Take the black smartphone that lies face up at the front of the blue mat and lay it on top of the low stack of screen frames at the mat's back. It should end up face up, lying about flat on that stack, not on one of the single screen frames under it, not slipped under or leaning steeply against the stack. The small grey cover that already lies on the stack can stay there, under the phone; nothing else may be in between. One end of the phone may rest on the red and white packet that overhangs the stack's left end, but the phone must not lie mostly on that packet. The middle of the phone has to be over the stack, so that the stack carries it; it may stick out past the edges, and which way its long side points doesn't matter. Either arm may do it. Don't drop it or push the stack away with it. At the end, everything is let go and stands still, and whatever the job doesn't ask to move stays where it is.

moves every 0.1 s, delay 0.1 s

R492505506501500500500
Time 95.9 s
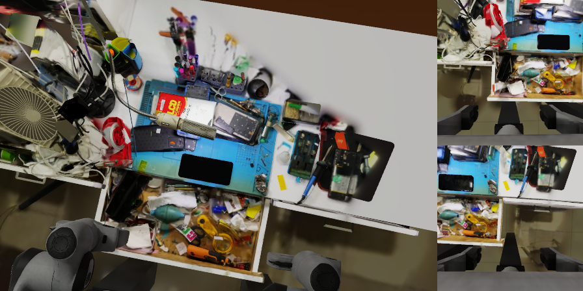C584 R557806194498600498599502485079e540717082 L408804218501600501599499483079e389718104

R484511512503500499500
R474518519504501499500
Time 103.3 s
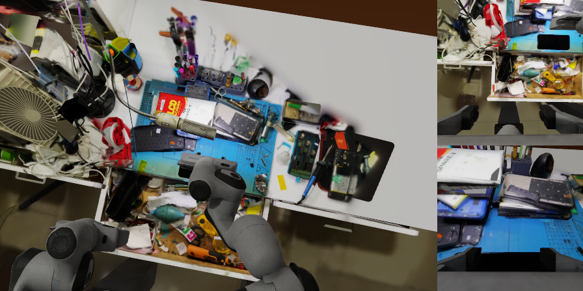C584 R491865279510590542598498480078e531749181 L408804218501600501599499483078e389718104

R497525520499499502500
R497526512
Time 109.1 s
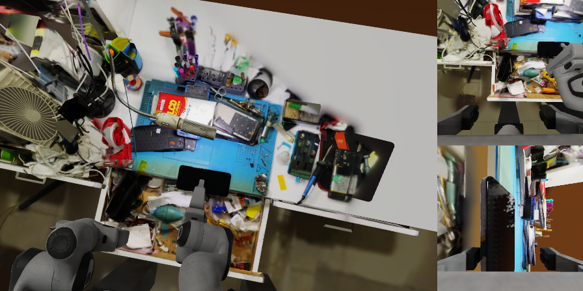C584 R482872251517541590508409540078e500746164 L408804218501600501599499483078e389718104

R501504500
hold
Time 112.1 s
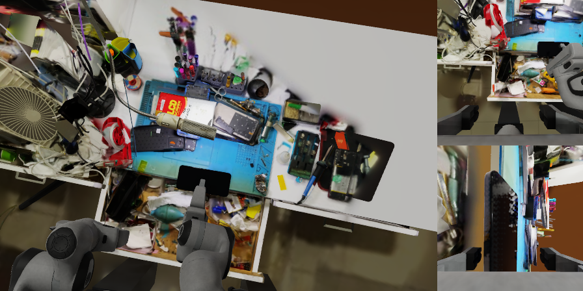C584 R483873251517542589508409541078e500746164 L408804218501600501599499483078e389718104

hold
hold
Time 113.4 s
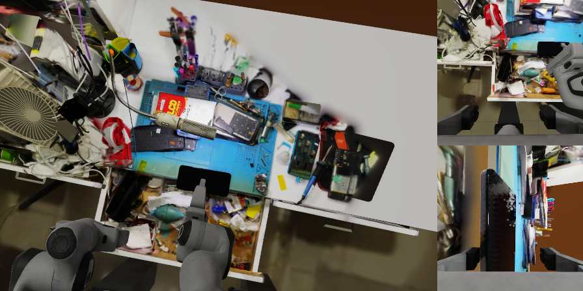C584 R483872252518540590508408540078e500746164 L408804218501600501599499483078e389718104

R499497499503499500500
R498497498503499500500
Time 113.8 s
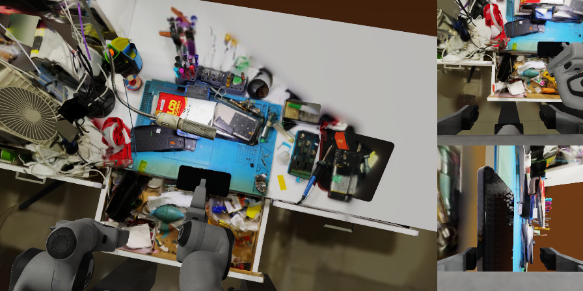C584 R484872252518538591507407537077e500746164 L408804218501600501599499483078e389718104

R498499499501499501489
R498499499501499501489
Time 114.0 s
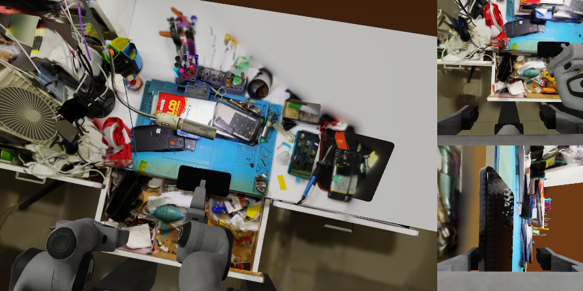C584 R484872252518537591506407537069e500746164 L408804218501600501599499483078e389718104

R498499500501499501494
R498499500501499501489
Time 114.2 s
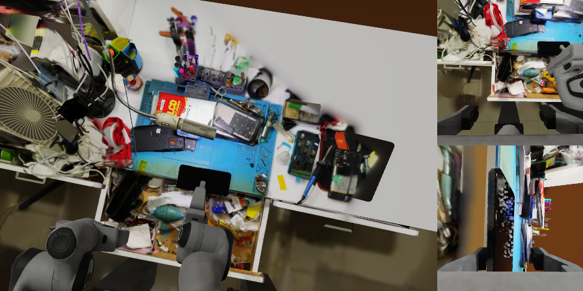C584 R483872251518537591506407537055e500746164 L408804218501600501599499483078e389718104

R499499501501500501489
R500499501501500501489
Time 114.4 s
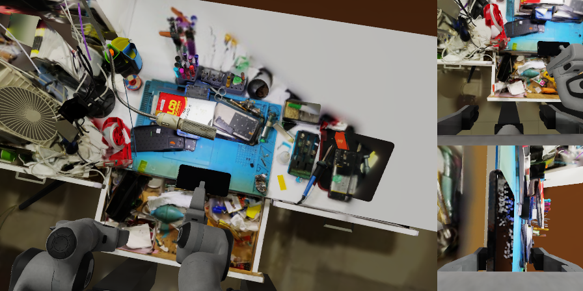C584 R483872251518537591506407536044e499746164 L408804218501600501599499483078e389718104

R501499502500500500489
R501500501500500500489
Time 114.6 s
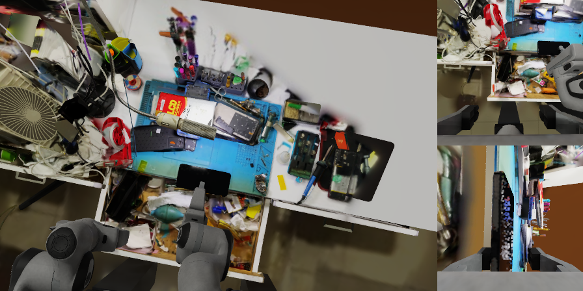C584 R483872251518537591507407536038e499746164 L408804218501600501599499483078e389718104

R501500501500499500489
R500500500500499500489
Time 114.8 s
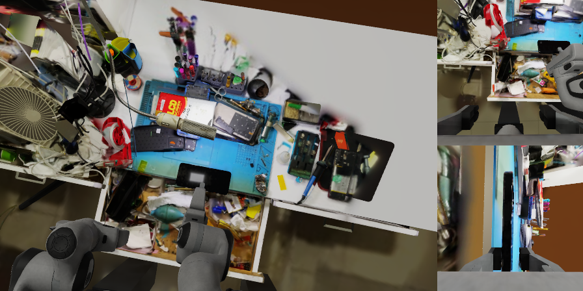C584 R483871252518536591507407536025e499746164 L408804218501600501599499483078e389718104

R499501500500499500489
R499501500499499500494
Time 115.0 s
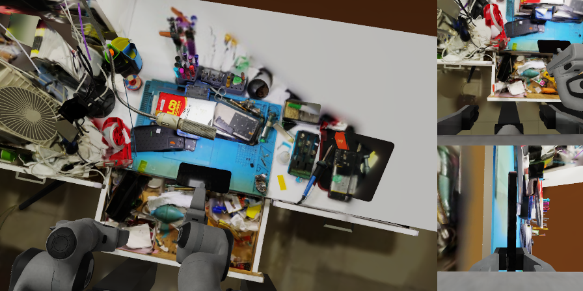C584 R483871252518536591507407536011e499746163 L408804218501600501599499483078e389718104

R499501500499499500493
R499501500499499500494
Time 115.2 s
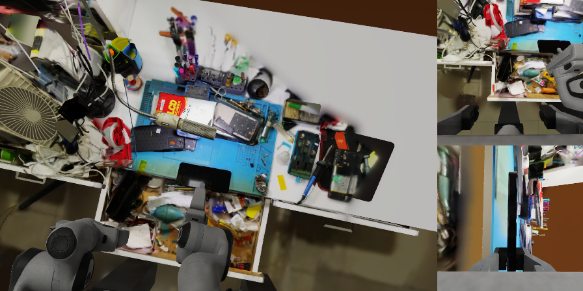C584 R483871252518536591507407536010e499746163 L408804218501600501599499483078e389718104

R499501500499499500495
R499501500499499500495
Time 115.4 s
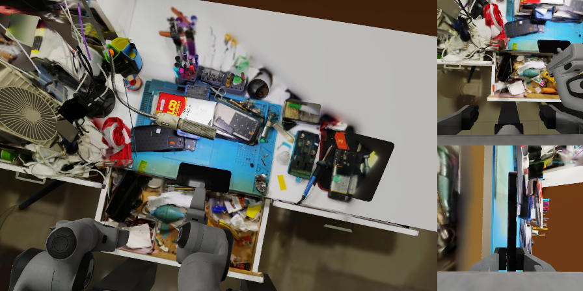C584 R483871252518536591507407536010e499746163 L408804218501600501599499483078e389718104

R500496500499499500504
R500491500
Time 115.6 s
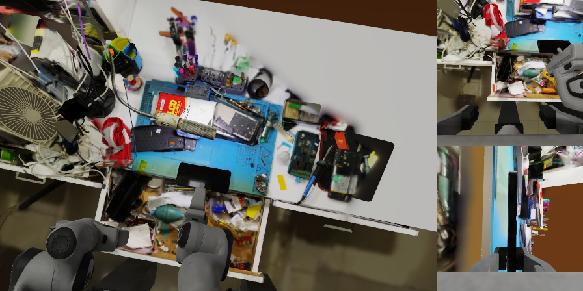C584 R483871252518536592507407536010e499746163 L408804218501600501599499483078e389718104

R503481500
R506471501
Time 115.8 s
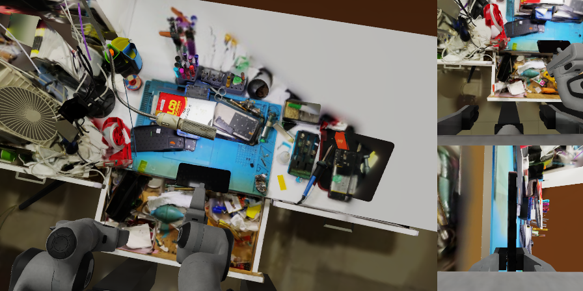C584 R483871252517537591507407536010e500745163 L408804218501600501599499483078e389718104

R515460503
R522453504
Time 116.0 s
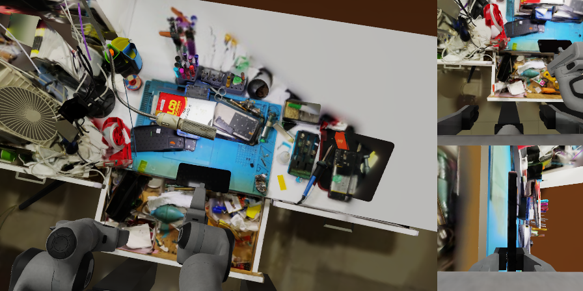C584 R483868252517537591508407536010e501743162 L408804218501600501599499483078e389718104

R530454505499501499500
R534458505
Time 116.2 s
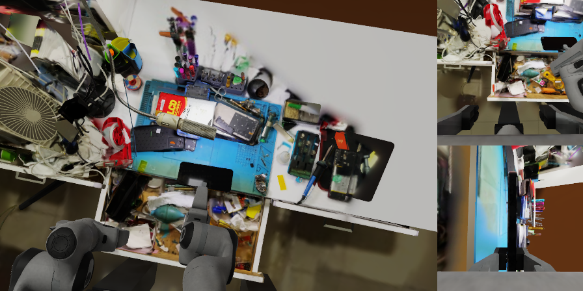C584 R486862253516537591508407536010e504739160 L408804218501600501599499483078e389718104

R532467505
R527475504
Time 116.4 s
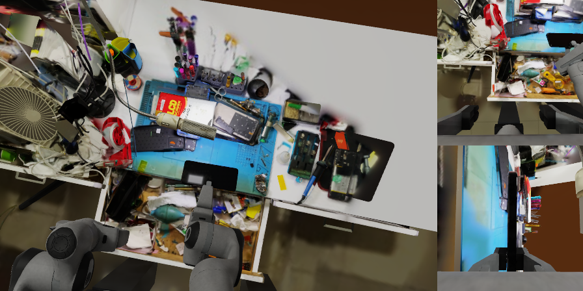C584 R491856253517538591508407537010e508735159 L408804218501600501599499483078e389718104

R517484503
R508490502
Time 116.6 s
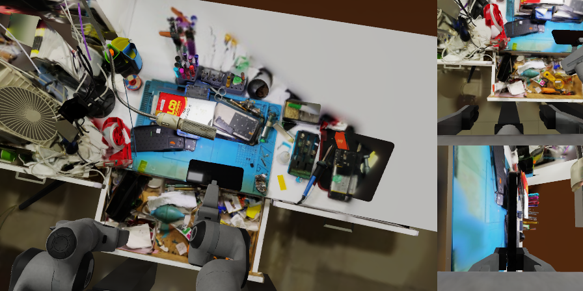C584 R495853254517538591508408537010e511732157 L408804218501600501599499483078e389718104

R503494502
R501495502
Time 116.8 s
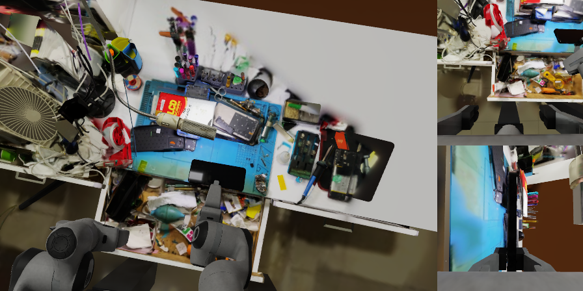C584 R496852254517538591508408537010e512731157 L408804218501600501599499483078e389718104

R500495503
R500495503
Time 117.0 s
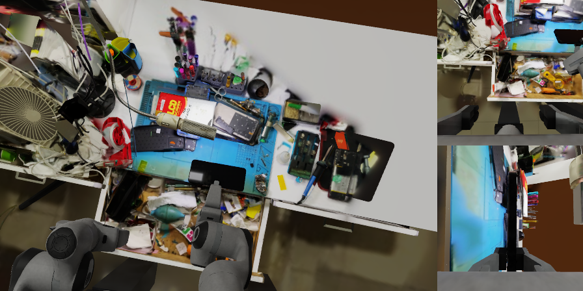C584 R496852253517538591508408537010e512731157 L408804218501600501599499483078e389718104

R500495503
R500496503
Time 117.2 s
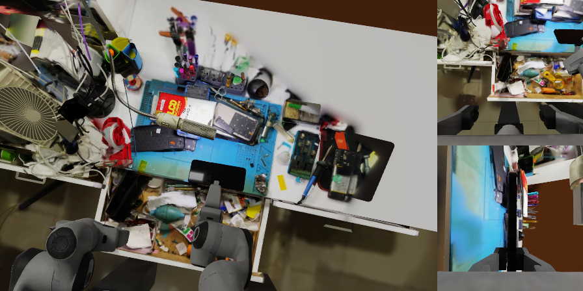C584 R496852253517538591507408537010e512731157 L408804218501600501599499483078e389718104

R501497502
hold
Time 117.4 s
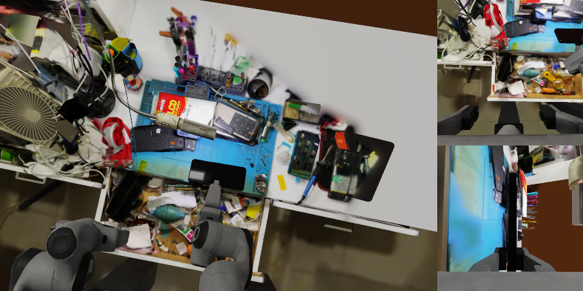C584 R496851254517538591507407537010e512731157 L408804218501600501599499483078e389718104

hold
hold
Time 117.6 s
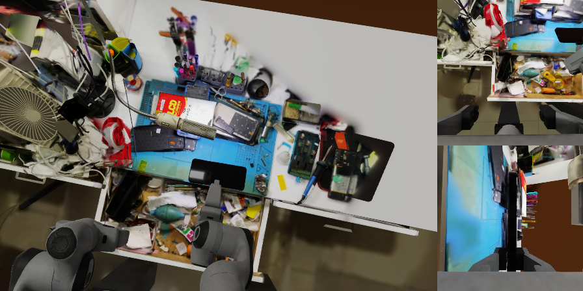C584 R496851254518538591507407537010e513731157 L408804218501600501599499483078e389718104

hold
hold
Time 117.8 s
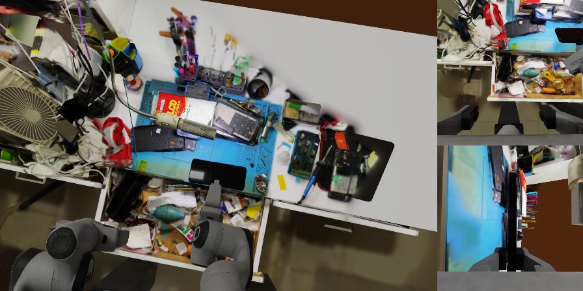C584 R496851254517538591507407537010e513731157 L408804218501600501599499483078e389718104

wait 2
R503501505
R507501509499501500500
R514501521499503500500
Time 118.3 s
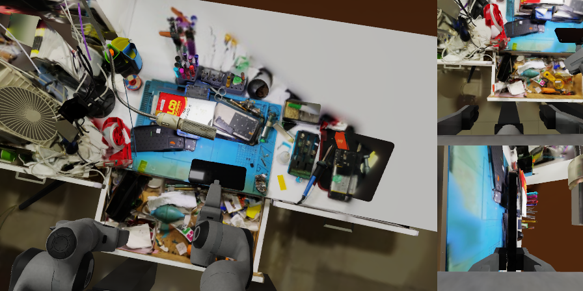C584 R497851254518538591507407537010e513731157 L408804218501600501599499483078e389718104

R520501531499504500500
R524503540499504500500
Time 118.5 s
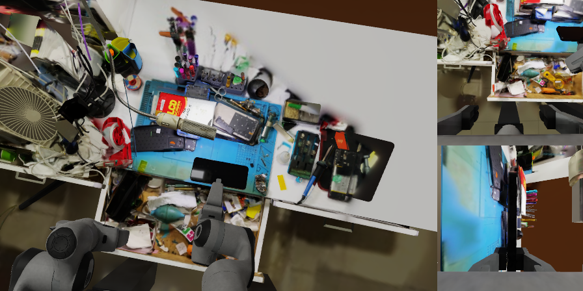C584 R499850256519538591508407537010e514731158 L408804218501600501599499483078e389718104

R525506546499504500500
R520510542499503500500
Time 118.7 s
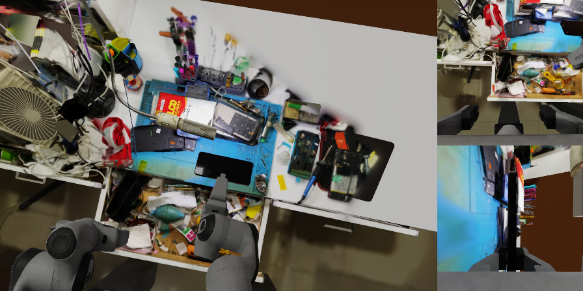C584 R503849261522537590509407536010e515731159 L408804218501600501599499483078e389718104

R518512543499503500500
R516514545
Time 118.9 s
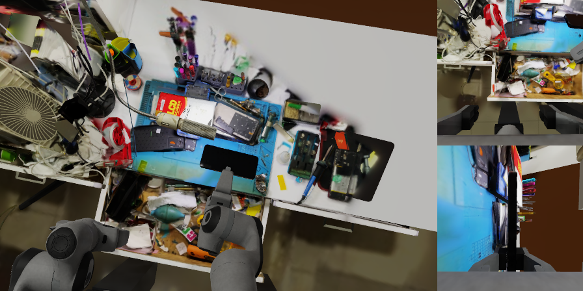C584 R507848266524537590510407536010e517733162 L408804218501600501599499483078e389718104

R513513544498501500500
R513513547
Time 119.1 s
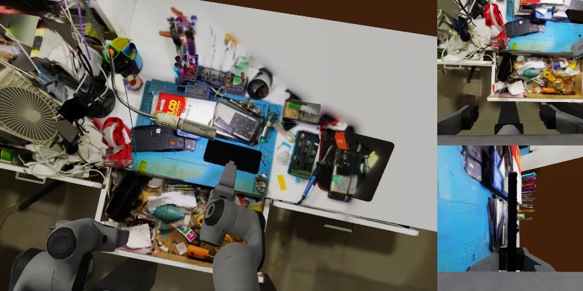C584 R510849272526537589511407536010e517735165 L408804218501600501599499483078e389718104

R511512549
R508511544
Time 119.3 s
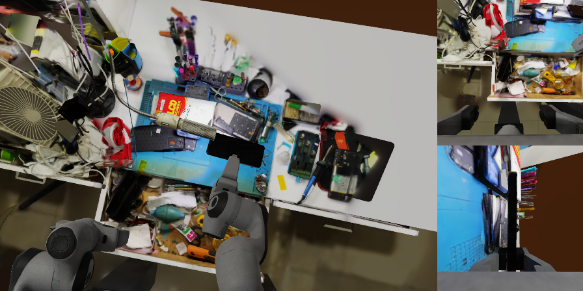C584 R513849278526538589511407536010e518737168 L408804218501600501599499483078e389718104

R506513542
R504514537
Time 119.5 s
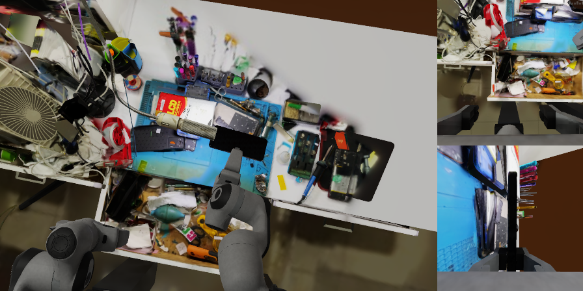C584 R515849283527538589512407536010e519740171 L408804218501600501599499483078e389718104

R502515533
R499514526
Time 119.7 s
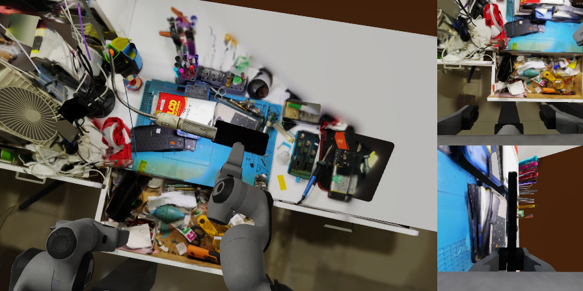C584 R516850288527538588512407536010e519743173 L408804218501600501599499483078e389718104

R498515521
R497515518
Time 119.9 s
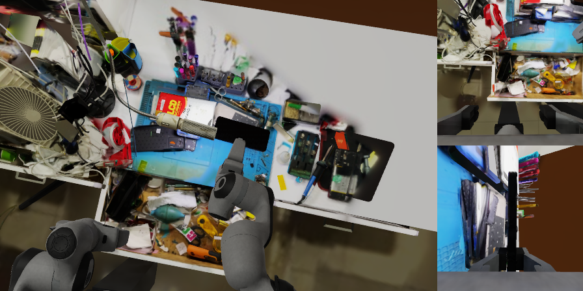C584 R517851291527538589511407536010e519745175 L408804218501600501599499483078e389718104

R497515516
R497514513
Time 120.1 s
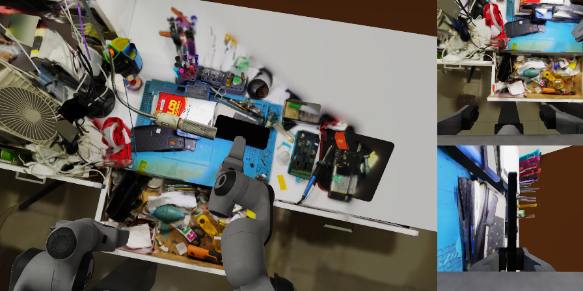C584 R518852293527538589511407536010e519746176 L408804218501600501599499483078e389718104

R496515510
R495516508
